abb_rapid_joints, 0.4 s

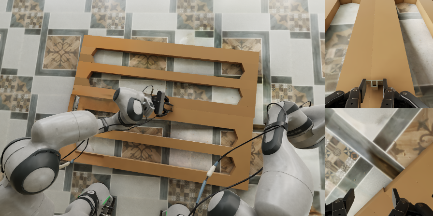R joints -17 44 -17 -82 14 124 93, 628 -605 121, 0 0 -100, -75 66 0, 68. L joints 22 50 -43 -113 -38 159 115, 590 -67 47, 5 -71 -70, -100 -7 0, 33. Camera 477 -104 1003, 11 9 -99, 22 -97 -6
T_ROB_R: MoveAbsJ [-17.2,44.3,-16.9,-81.6,14.4,123.8,93.2], vmax, fine, tool0;
T_ROB_R: g_MoveTo 68.4;
T_ROB_L: MoveAbsJ [22.3,50.3,-42.8,-112.5,-38.1,158.9,114.6], vmax, fine, tool0;
T_ROB_L: g_MoveTo 32.8;

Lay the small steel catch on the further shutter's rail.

T_ROB_R: g_MoveTo 67.6;
T_ROB_L: MoveAbsJ [22.5,40.2,-38.9,-114.9,-36.3,150.5,101.9], vmax, fine, tool0;
T_ROB_L: g_MoveTo 0.0;
